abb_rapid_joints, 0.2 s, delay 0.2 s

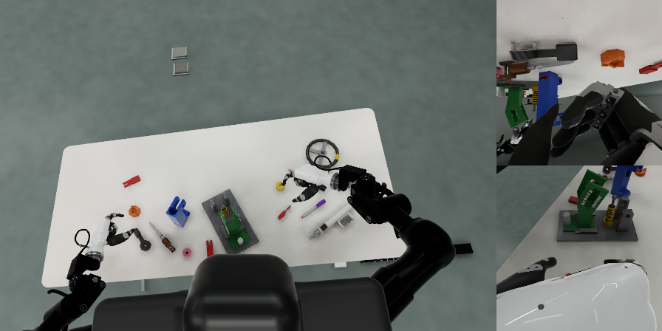R joints 60 -50 3 77 -70 12 26, 394 -172 170, -34 74 -58, 91 42 0, 55, tips -35 107 225, -28 177 203, -40 120 159, -60 125 150, -80 130 142. L joints 16 65 -57 -100 64 25 2, 349 382 92, 52 -69 -51, 80 60 2, 58, tips 36 107 226, 29 181 206, 41 123 159, 61 128 151, 82 135 145. Camera 22 -29 1224, 41 -1 -91, -6 -100 -2
T_ROB_R: MoveAbsJ [59.7,-49.9,3.0,77.0,-70.4,12.2,26.4], vmax, fine, tool0;
T_ROB_R: g_MoveTo 55.4;
T_ROB_R: Set_thumb [-35.5,106.9,224.7];
T_ROB_R: Set_index [-28.0,177.2,203.1];
T_ROB_R: Set_middle [-39.5,119.9,158.6];
T_ROB_R: Set_ring [-60.0,125.0,150.0];
T_ROB_R: Set_little [-80.1,129.9,142.1];
T_ROB_L: MoveAbsJ [15.7,65.3,-57.1,-99.6,64.1,25.4,2.3], vmax, fine, tool0;
T_ROB_L: g_MoveTo 58.1;
T_ROB_L: Set_thumb [35.8,107.5,226.1];
T_ROB_L: Set_index [28.6,180.6,206.0];
T_ROB_L: Set_middle [41.0,122.7,159.2];
T_ROB_L: Set_ring [61.3,127.8,151.1];
T_ROB_L: Set_little [81.7,134.6,144.6];

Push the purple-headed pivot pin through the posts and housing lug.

T_ROB_R: g_MoveTo 57.6;
T_ROB_R: Set_thumb [-35.5,107.2,224.7];
T_ROB_R: Set_index [-28.0,177.0,203.1];
T_ROB_R: Set_middle [-39.5,119.9,158.5];
T_ROB_R: Set_little [-80.1,129.9,142.0];
T_ROB_L: MoveAbsJ [19.9,43.5,-55.7,-112.1,82.3,36.5,19.4], vmax, fine, tool0;
T_ROB_L: g_MoveTo 63.0;
T_ROB_L: Set_thumb [35.9,107.7,226.1];
T_ROB_L: Set_index [28.7,180.1,206.2];
